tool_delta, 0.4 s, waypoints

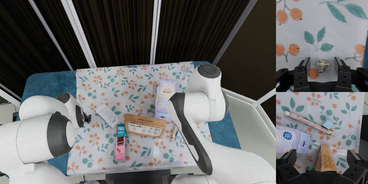R 216 772 293, 1 100 -4, 6 -4 -100, 85. L -353 1050 337, 2 100 -3, -100 2 -5, 41. Camera 1080, -1 89 46, 100 1 0

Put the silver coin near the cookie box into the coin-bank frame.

L495502511498497500501
